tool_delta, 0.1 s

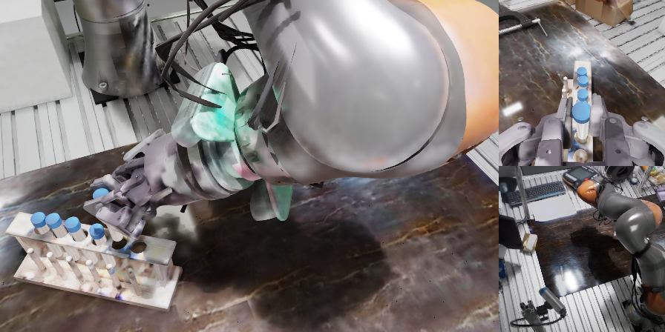R -174 419 320, -80 58 16, 19 -2 98, 19. Camera 607, 0 75 66, 100 0 0

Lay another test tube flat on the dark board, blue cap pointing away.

R511505491503494487481
